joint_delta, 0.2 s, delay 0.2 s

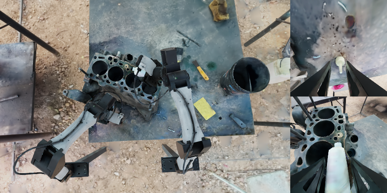R joints 10 117 119 -60 -38 -43, 464 -122 254, 30 69 -66, 91 -42 -3, 63. L joints -37 116 80 -54 0 73, 296 90 22, 0 0 -100, -94 34 0, 38. Camera 226 -127 981, 17 -1 -99, -5 -100 0

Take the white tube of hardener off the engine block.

R500500500500500500499 L499501488509496499499
